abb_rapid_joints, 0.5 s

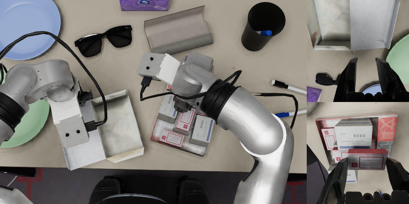R joints -108 -35 93 18 57 68 51, 307 -72 102, 0 0 -100, 94 -33 -1, 52. L joints -114 66 -108 11 -12 -42 -76, 277 158 127, -1 0 -100, -32 95 0, 27. Camera 94 -10 905, 24 1 -97, 3 -100 0
T_ROB_R: MoveAbsJ [-108.1,-35.3,93.3,18.4,56.8,68.2,50.7], vmax, fine, tool0;
T_ROB_R: g_MoveTo 52.2;
T_ROB_L: MoveAbsJ [-113.6,65.7,-107.9,10.8,-12.3,-41.6,-75.6], vmax, fine, tool0;
T_ROB_L: g_MoveTo 27.0;

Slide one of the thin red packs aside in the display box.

T_ROB_R: MoveAbsJ [-105.8,-43.7,103.3,27.5,45.1,47.0,64.5], vmax, fine, tool0;
T_ROB_R: g_MoveTo 38.2;
T_ROB_L: g_MoveTo 26.4;
